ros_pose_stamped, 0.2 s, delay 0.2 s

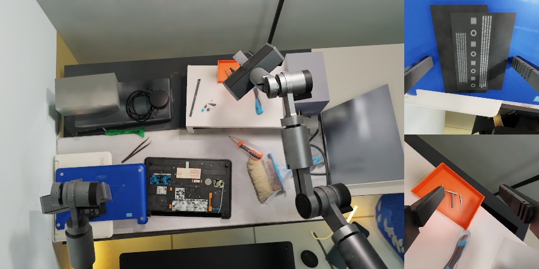R 680 -138 145, 58 9 -81, 55 -78 30, 64. L 317 328 59, 6 4 -100, 17 -98 -3, 92. Camera 159 8 1310, 26 -1 -97, -7 -100 0
right_pose: {position: {x: 0.6804, y: -0.1381, z: 0.1445}, orientation: {x: 0.894, y: 0.326, z: 0.302, w: 0.057}}
right_gripper: {position: 0.0637}
left_pose: {position: {x: 0.3167, y: 0.3281, z: 0.0586}, orientation: {x: -0.996, y: -0.087, z: -0.032, w: 0.016}}
left_gripper: {position: 0.0916}

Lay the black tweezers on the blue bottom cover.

right_pose: {position: {x: 0.6779, y: -0.1388, z: 0.1392}, orientation: {x: 0.895, y: 0.325, z: 0.299, w: 0.056}}
right_gripper: {position: 0.0634}
left_pose: {position: {x: 0.3179, y: 0.3302, z: 0.1136}, orientation: {x: -0.993, y: -0.089, z: -0.079, w: 0.015}}
left_gripper: {position: 0.0398}
